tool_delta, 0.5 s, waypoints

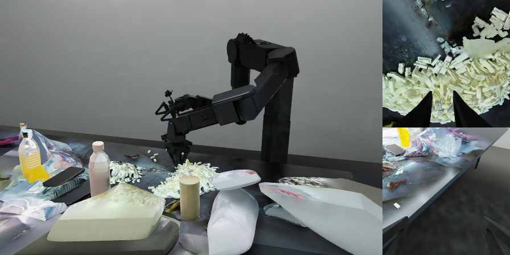R -161 685 2049, -87 39 -31, -34 -2 94, 99. L -53 736 1581, 0 100 1, 77 -1 64, 27. Camera 811, 0 34 94, 100 0 0

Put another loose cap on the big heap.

R499498500 L691525520498511535501
